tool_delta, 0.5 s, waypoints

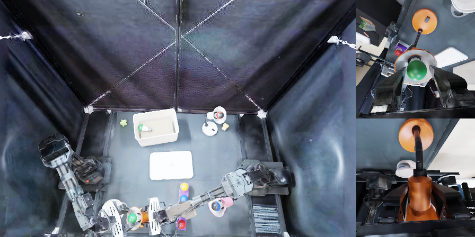R -146 1084 -2, -63 77 -6, 10 0 -99, 35. L -175 1012 -3, 55 83 7, -49 25 84, 51. Camera 1230, 2 90 44, 100 -3 0

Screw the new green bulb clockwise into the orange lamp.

R500500500500500500465 L501496497502501365501
